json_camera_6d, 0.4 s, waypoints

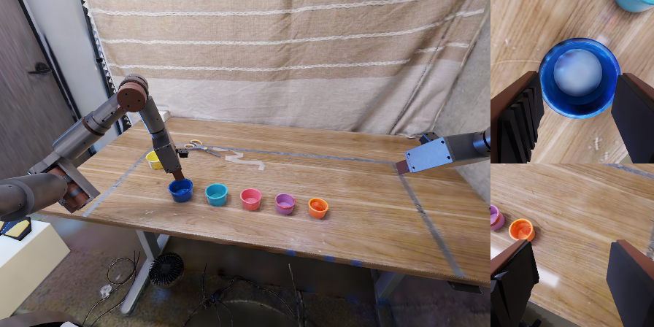R 375 5 523, -14 26 96, 98 -13 17, 42. L -214 28 742, 17 75 64, 38 55 -75, 40. Base. Head 20 36. Camera 558, 0 -81 -58
{"right": {"position": [0.375, 0.005, 0.523], "rotation": [-0.166, -0.958, 0.235, 0.977, -0.127, 0.173], "gripper": 0.042}, "left": {"position": [-0.214, 0.028, 0.742], "rotation": [0.911, -0.368, 0.187, 0.375, 0.547, -0.749], "gripper": 0.040}, "base": [0.000, 0.000, 0.000], "head": [0.350, 0.620]}

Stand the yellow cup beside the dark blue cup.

{"right": {"position": [0.375, 0.005, 0.523], "rotation": [-0.165, -0.958, 0.236, 0.977, -0.126, 0.173], "gripper": 0.041}, "left": {"position": [-0.241, -0.007, 0.797], "rotation": [0.715, -0.538, 0.446, 0.685, 0.414, -0.599], "gripper": 0.040}, "base": [0.000, 0.000, 0.000], "head": [0.350, 0.620]}
